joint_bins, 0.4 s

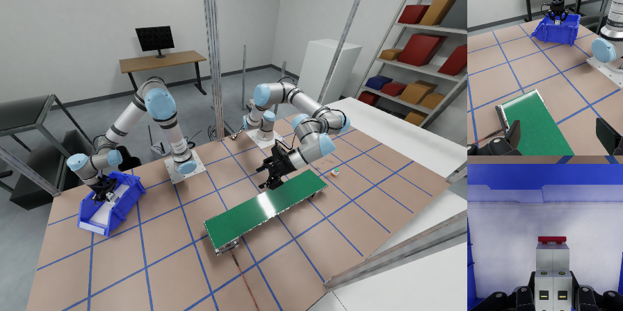R joints 0 -86 122 -129 -91 -138, 122 -826 99, -3 -4 -100, 73 -68 0, 38. L joints -106 -124 -50 -106 43 106, 574 -141 359, -35 -66 -67, -88 47 0, 87. Camera 923 -451 953, -63 34 -70, 48 88 0

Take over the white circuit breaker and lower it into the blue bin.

128 127 128 129 128 128 0 128 128 128 128 128 128 254
